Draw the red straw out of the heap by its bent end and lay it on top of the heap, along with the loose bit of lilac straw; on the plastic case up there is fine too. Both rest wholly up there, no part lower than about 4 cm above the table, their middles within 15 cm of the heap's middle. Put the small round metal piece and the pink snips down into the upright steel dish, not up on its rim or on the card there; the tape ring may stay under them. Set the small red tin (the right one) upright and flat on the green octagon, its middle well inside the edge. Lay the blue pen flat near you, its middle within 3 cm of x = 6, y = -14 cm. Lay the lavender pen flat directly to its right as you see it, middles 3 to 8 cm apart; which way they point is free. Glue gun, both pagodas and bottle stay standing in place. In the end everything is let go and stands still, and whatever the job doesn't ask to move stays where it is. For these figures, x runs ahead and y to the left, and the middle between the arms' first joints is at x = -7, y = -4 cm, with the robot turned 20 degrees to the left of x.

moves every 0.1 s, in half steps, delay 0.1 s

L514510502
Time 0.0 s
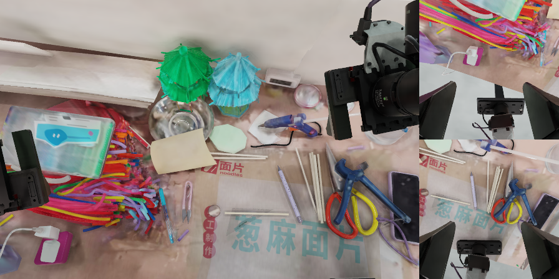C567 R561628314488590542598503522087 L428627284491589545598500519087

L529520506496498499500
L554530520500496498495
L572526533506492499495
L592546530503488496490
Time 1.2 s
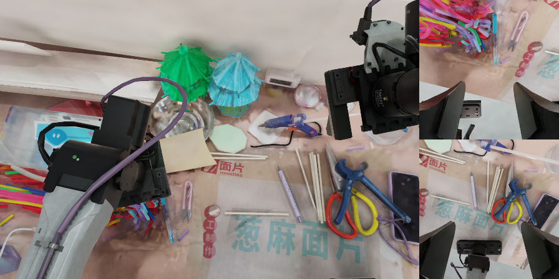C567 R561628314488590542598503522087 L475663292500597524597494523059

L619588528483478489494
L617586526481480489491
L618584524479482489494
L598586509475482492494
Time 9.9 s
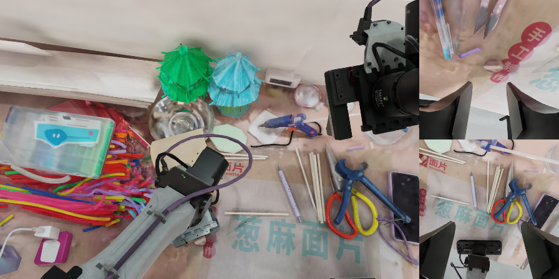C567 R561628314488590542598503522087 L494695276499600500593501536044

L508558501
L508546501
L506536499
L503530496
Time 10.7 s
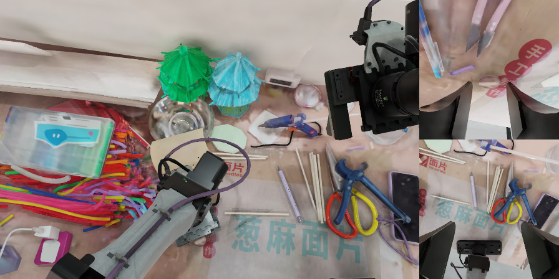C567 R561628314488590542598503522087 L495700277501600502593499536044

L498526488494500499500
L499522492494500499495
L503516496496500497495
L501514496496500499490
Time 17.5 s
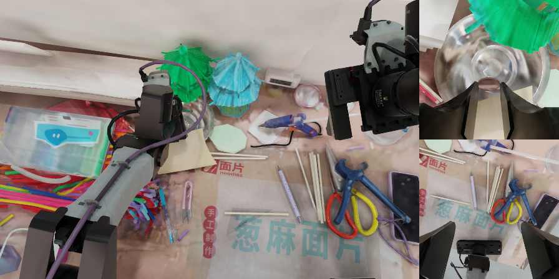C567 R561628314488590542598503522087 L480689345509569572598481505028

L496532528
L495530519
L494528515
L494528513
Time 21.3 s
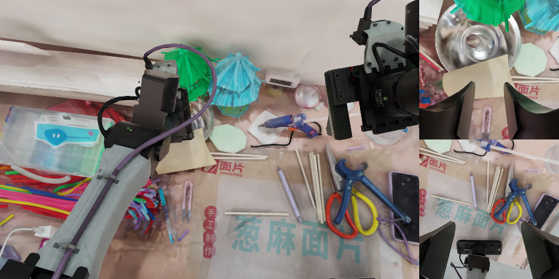C567 R561628314488590542598503522087 L486674330512582556599486499037

L516608302397518527500
L507586309403514526500
L500550352426510519500
L501524389445506514500
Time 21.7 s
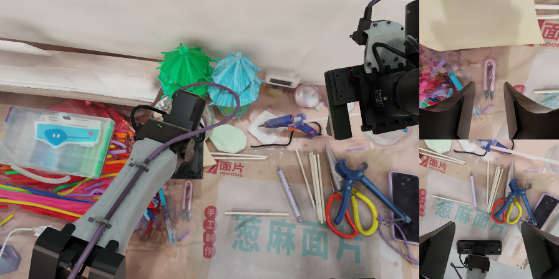C567 R561628314488590542598503522087 L488690305504599514600496494037

L501504429464502509500
L503496452477502507500
L505494466483500505500
L505494470485500504500
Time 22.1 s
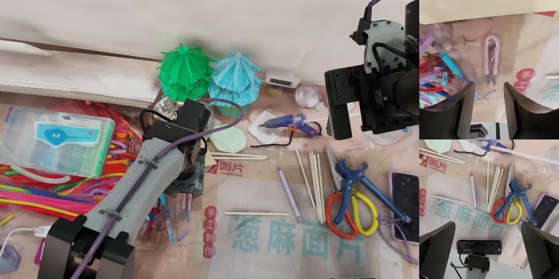C567 R561628314488590542598503522087 L488692299502600505600498494037

L504494472487500504500
L504494472487500504500
L504494476487500504500
L501496480489500504500
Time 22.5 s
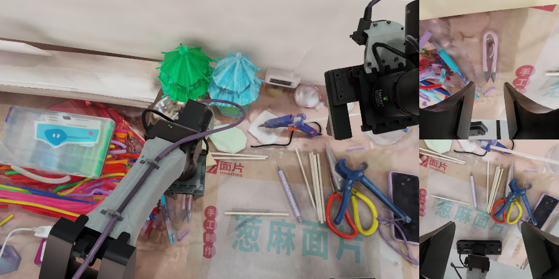C567 R561628314488590542598503522087 L489691298502600503600498493037

L498498486491500503500
L496500489
L497500495
hold
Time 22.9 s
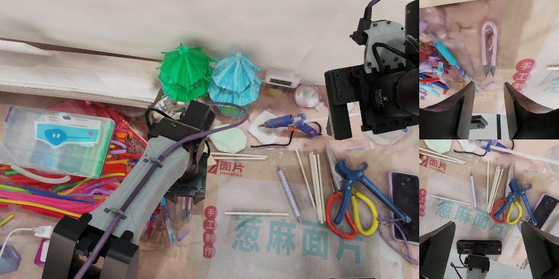C567 R561628314488590542598503522087 L488691296500600499600499493037

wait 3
L500522500
L498542500
L498556498
L498566498
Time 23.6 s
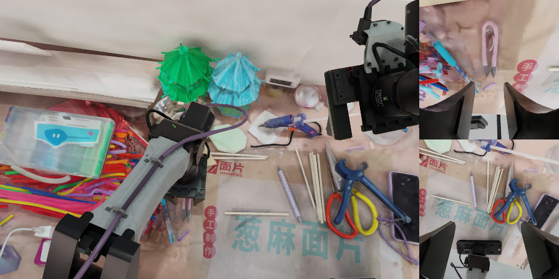C567 R561628314488590542598503522087 L488694294500600497600500493037

L499558506
L502548510507500497500
L504534513507500497500
L502524510507500497500
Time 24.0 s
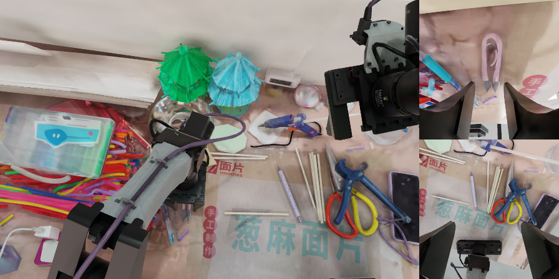C567 R561628314488590542598503522087 L488701294500600496600500493037

L501518508
L499516504
L500516502
L498514500
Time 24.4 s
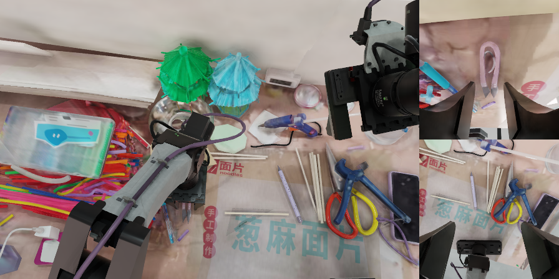C567 R561628314488590542598503522087 L488701295500600498600499493037

L498514500
L498514500
L498514500502500498495
L498516500502500498495
L498516500502502500490
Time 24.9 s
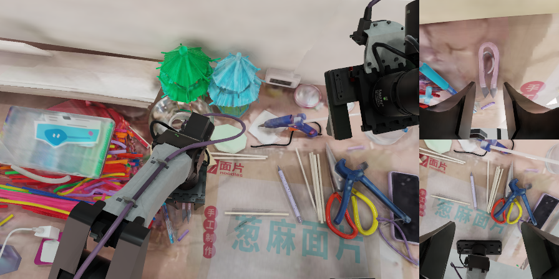C567 R561628314488590542598503522087 L489702295501600498600498493033

L496516497502502502490
L496514497500502502490
L494514497500500502490
L494514499500500502490
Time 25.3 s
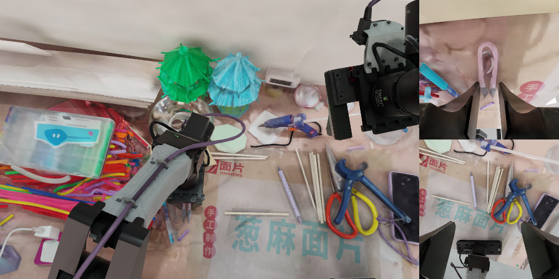C567 R561628314488590542598503522087 L489702295502600498600498493022

L494514497500502502490
L494514497500502502495
L494514497500502502495
L496514497500500502495
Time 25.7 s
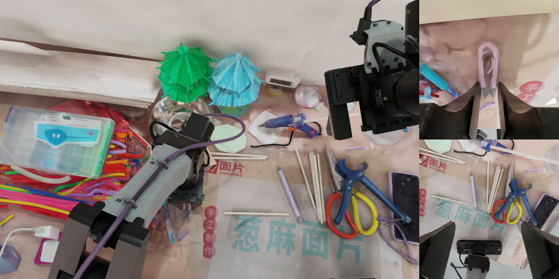C567 R561628314488590542598503522087 L489702295502600498600498493022

L496514497500500502505
L496514497
L494514497
L494514497
L499488504502502500500
L502462510506502499500
L511400534515500494500
L520336558526500490500
L510336554529524496500
L490364529525546506500
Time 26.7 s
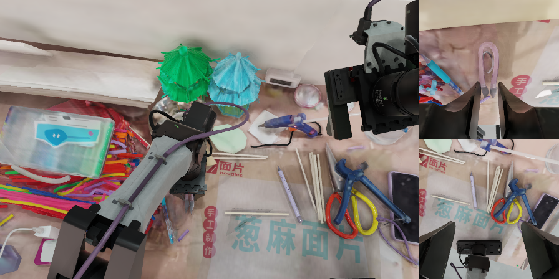C567 R561628314488590542598503522087 L492689304506599508600495492022

L475408520528570518500
L474432540537584524500
L481422574553596524500
L487404599565600522500
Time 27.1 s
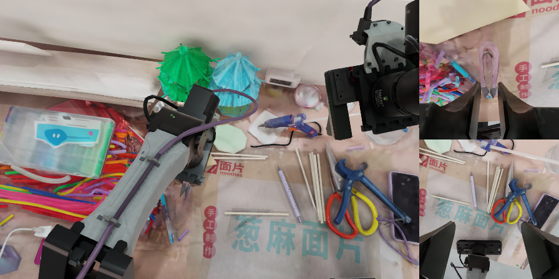C567 R561628314488590542598503522087 L489682307504599516591502459022

L487402609572602521500
L487410609571602523500
L482432606567602526500
L481446610563602528500
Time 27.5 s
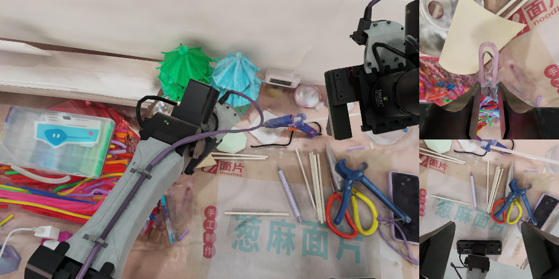C567 R561628314488590542598503522087 L488676318511592537560523424022

L474450615563600526500
L478446616563600522500
L482462603556602519500
L484478589550604518500
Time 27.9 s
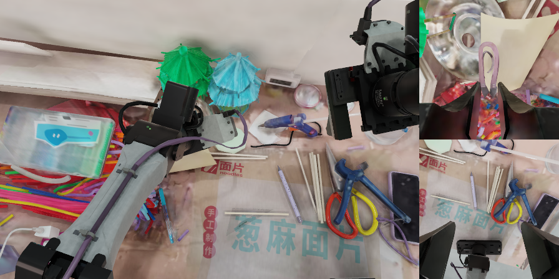C567 R561628314488590542598503522087 L482679331520587546519542411022

L493484574542592515500
L500492565537578512500
L511488548527556506500
L517480535522536503500
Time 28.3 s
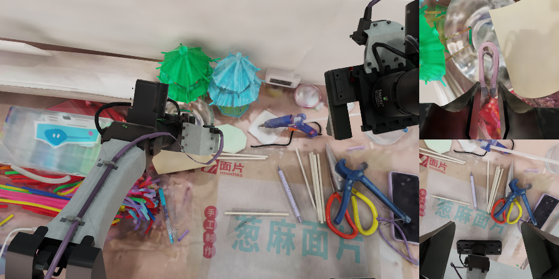C567 R561628314488590542598503522087 L478682338532583546484552416022

L514470526520522501500
L510468526518514499500
L509470524514510498500
L507472521512506498500
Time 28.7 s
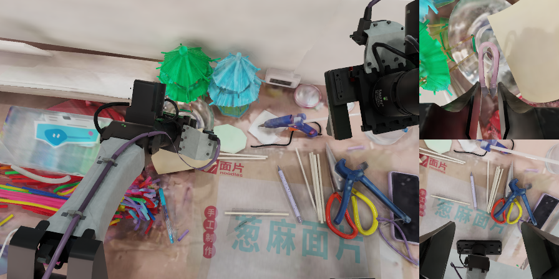C567 R561628314488590542598503522087 L480682339535582546478555419022

L503474519510504498500
L502476516510502498500
L500478514509500497500
L498482512506500499500
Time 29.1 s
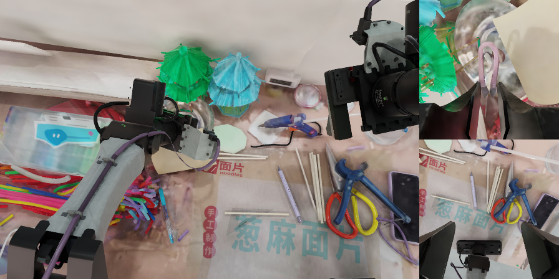C567 R561628314488590542598503522087 L480681340537580547476557422022

L497484508
L499486504
L500490502
L500494500
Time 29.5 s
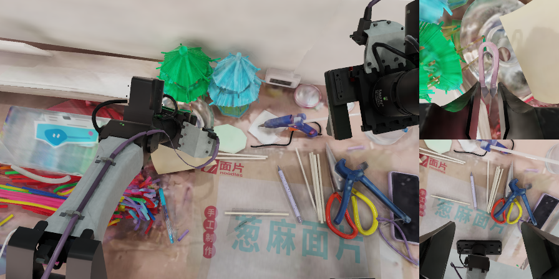C567 R561628314488590542598503522087 L480679341537579549476559422022

L500494500
L500496498
L500496498
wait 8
L499510508
L499524518
L501542533
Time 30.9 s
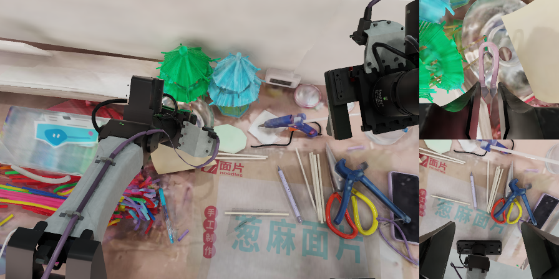C567 R561628314488590542598503522087 L480678342537579549476559423022

L501564545
L499580544498498500500
L499586536
L497570530
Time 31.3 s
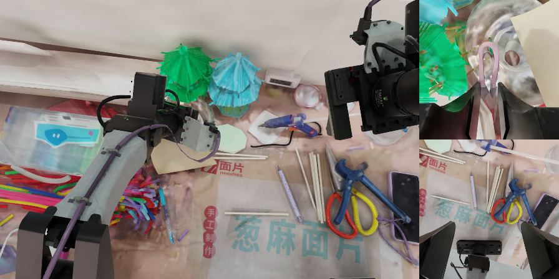C567 R561628314488590542598503522087 L481684347537578550477560423022

L500558528
L498546524
L497542518
L496538512
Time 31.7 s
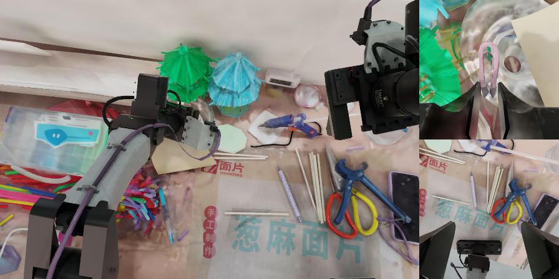C567 R561628314488590542598503522087 L481687349537578551477561424022

L497538508
L495540507
L495540507
L495536503496500501514
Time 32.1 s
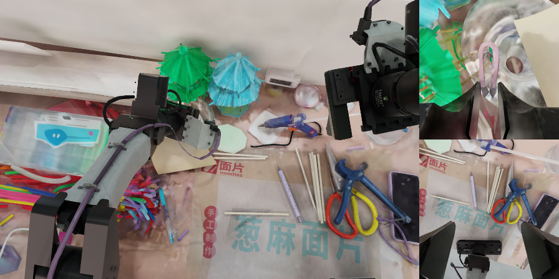C567 R561628314488590542598503522087 L481689350537578550477560424022

L498522502498500500508
L502506502
hold
L501504496
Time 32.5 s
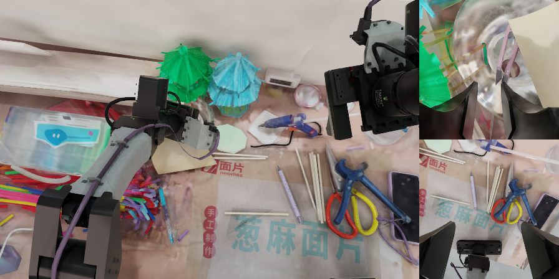C567 R561628314488590542598503522087 L481691351537578551477560424030

L501506494
L501506494
L499506494
L499506494
L499506494
L499506494
L499506496
L499506496
L499504496
L499504496
L499504496
hold
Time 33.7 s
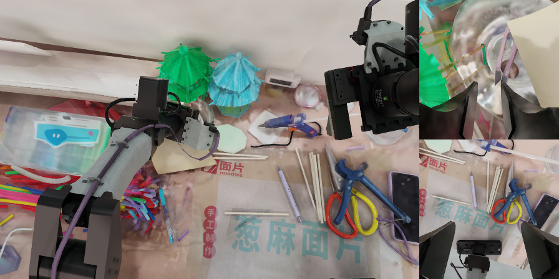C567 R561628314488590542598503522087 L481691351537578550477560423030

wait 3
L499468492502500500500
L497440481504500501500
L496366461514500498500
L494290445527500496500
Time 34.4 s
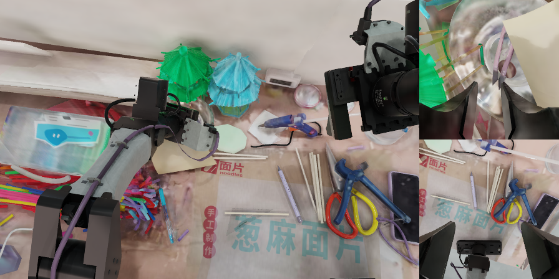C567 R561628314488590542598503522087 L480689348537579549477559423030

L498296445529474484500
L502346450525450471500
L499456427498426463500
L499524415480412459500
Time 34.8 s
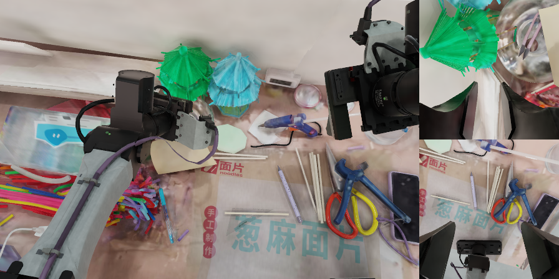C567 R561628314488590542598503522087 L480664339536568564495570429030

L494536406478402458500
L486516409484394459500
L484498421494388459500
L485494429498386459500
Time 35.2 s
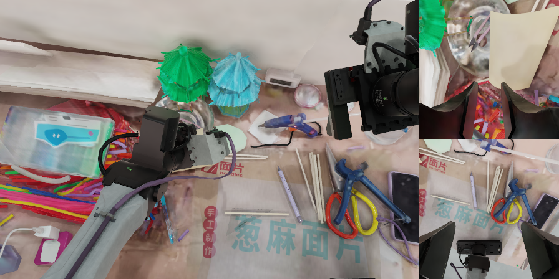C567 R561628314488590542598503522087 L481676321520576562537553423030

L484496435500386462495
L483498437499386464495
L482494434499388464500
L480490430499390464500
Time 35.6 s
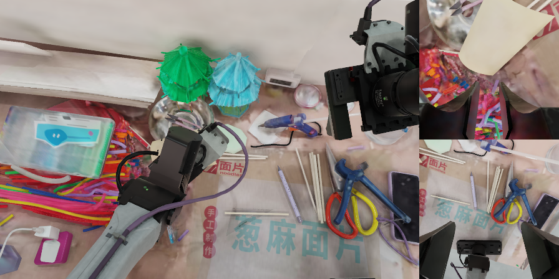C567 R561628314488590542598503522087 L481679312502578563577539449026

L478498418499392467500
L478508406499396469500
L473526399494396475500
L467540396491396478500
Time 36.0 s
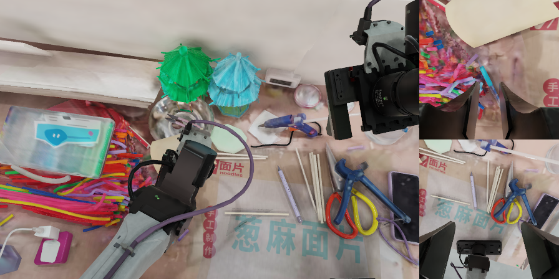C567 R561628314488590542598503522087 L481683300488583555597523488026

L467536414493406483500
L469530426494420489500
L475512452499444496500
L480500471502466502500
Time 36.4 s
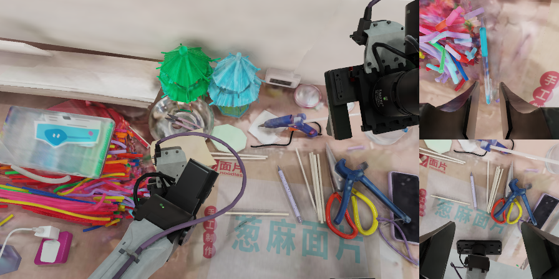C567 R561628314488590542598503522087 L479689289478588543596512524026

L482494483503480507500
L484492487504488511500
L483492489504492511500
L483492489502494512500
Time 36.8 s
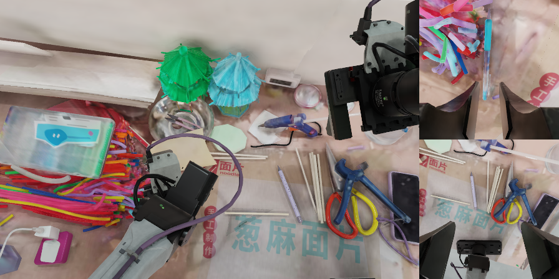C567 R561628314488590542598503522087 L479689288477588542595511530026

L483490491502494510500
L486490496503496509500
L492490501503498505500
L498492502
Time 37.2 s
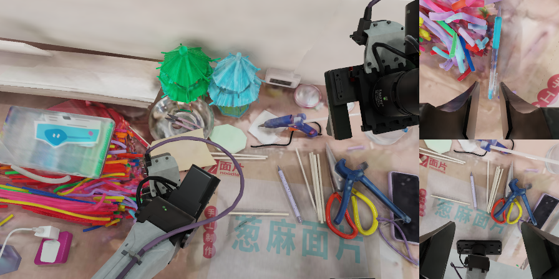C567 R561628314488590542598503522087 L476689287471587541593516533025

L501492504
L504494503
L504498503
L504498503
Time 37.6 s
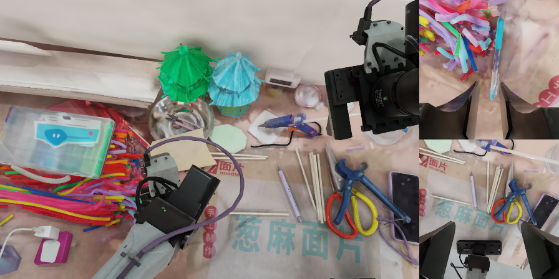C567 R561628314488590542598503522087 L476689287471586542593515533025

L504498503
L504498503
L504500503
L504498503
L504498503
L504498503
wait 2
L502518500
L502538498
L501552496
L499564494
L500560498
L504556503
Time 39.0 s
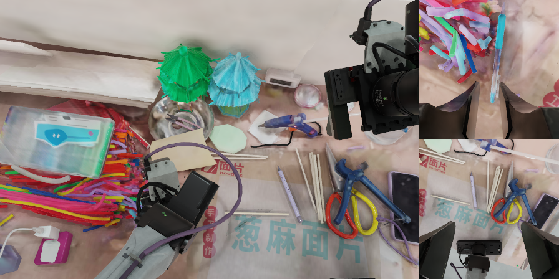C567 R561628314488590542598503522087 L476694286471586542593515533025

L504544503
L504536503
L500532500
L499530496
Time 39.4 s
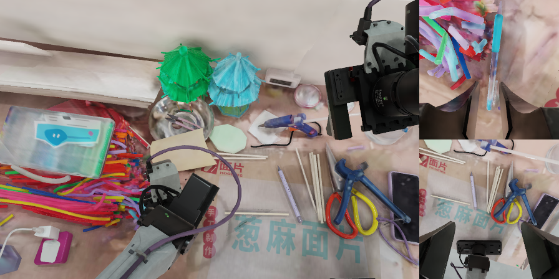C567 R561628314488590542598503522087 L476697287472586543593514533025

L497530493
L497528493
L497528493
L497526493
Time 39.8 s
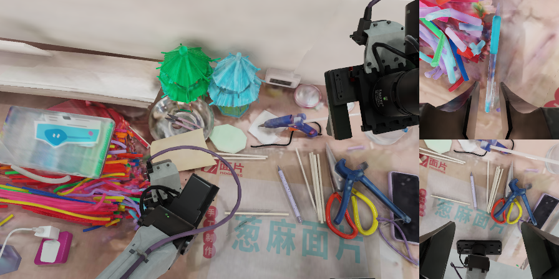C567 R561628314488590542598503522087 L477697287472586543593514533025

L497528491496500501474
L497524493496500501474
L499514496498500502488
L499512496498500500490
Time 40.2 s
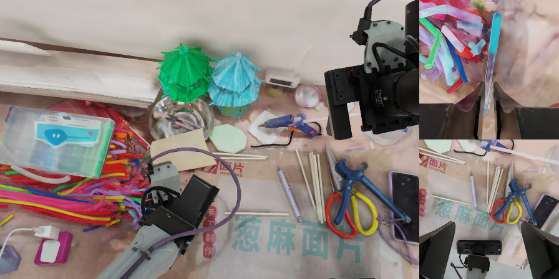C567 R561628314488590542598503522087 L476699287471586542593515533011

L499512496498500500490
L499512496498500500490
L499512496
L499512496
L499512496
L499512496
L499512496
L499512496
L499512496
L499512496
L499512496
L500506498490500498490
L502498500484500496490
L516496500483500495490
L529494498485500494490
L542494492486500496490
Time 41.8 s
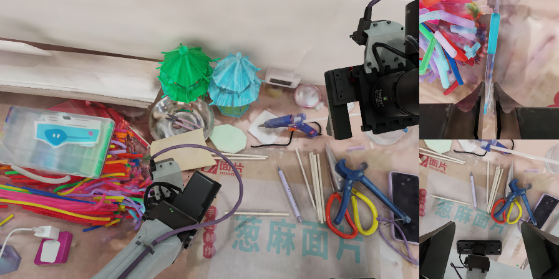C567 R561628314488590542598503522087 L478699288472587540593515532011

L552492490488500496490
L562492489490500497490
L560492489492498497490
L556490490494494497490
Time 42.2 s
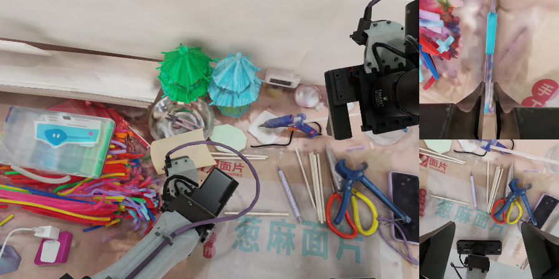C567 R561628314488590542598503522087 L487699288474588539594515529010

L554490490494494499490
L557456501503494494490
L557422511513494492490
L554398492515506494490
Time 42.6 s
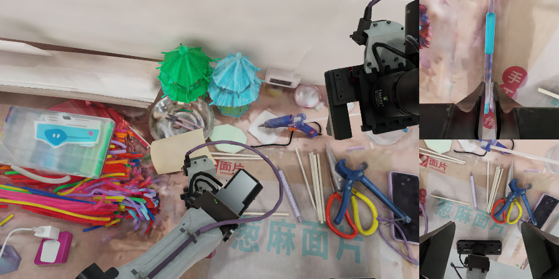C567 R561628314488590542598503522087 L498696289477589540595511529010

L547388469514520498490
L577402449517544493490
L611416446519564483490
L620450445517582482490
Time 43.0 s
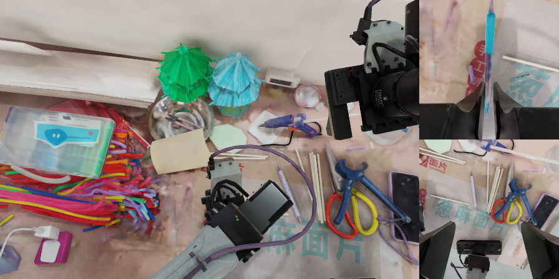C567 R561628314488590542598503522087 L512685282490586550599505511010

L618478445513594484490
L604506431503600490490
L603514419501606492490
L590522415497604495490
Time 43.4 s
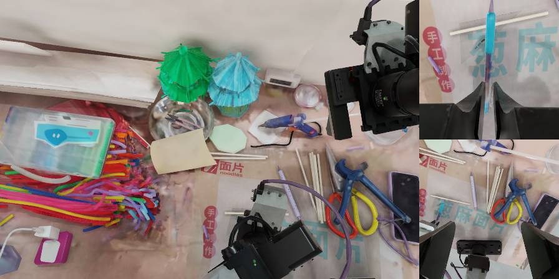C567 R561628314488590542598503522087 L527688270516586548594502465010

L573530416492598499490
L553534447494568497490
L539542472497542495490
L526540490499522496491
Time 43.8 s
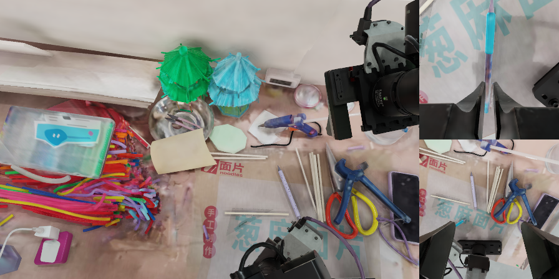C567 R561628314488590542598503522087 L533695259530588536575502433010

L523530497501514494490
L524510500501510492490
L522502499502508490490
L516502498499508494490
